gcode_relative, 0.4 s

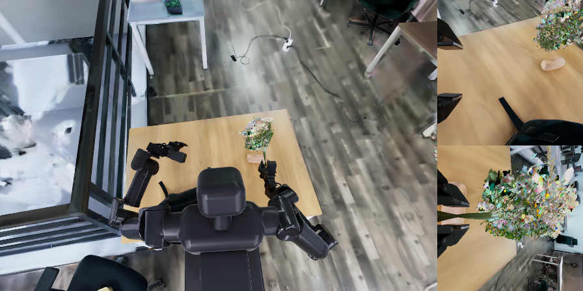R 416 -290 174, 91 -6 -41, -7 -100 -1, 24. L 465 181 286, 33 -51 -79, -76 35 -55, 59. Camera -156 6 1469, 48 -2 -88, -6 -100 -1

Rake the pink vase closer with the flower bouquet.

T1 G91 G1 X4.3 Y21.8 Z-17.4 A0.4 B-0.5 C4.0 S0.0
T2 G91 G1 X0.0 Y0.0 Z0.0 A0.0 B0.0 C0.0 S60.1
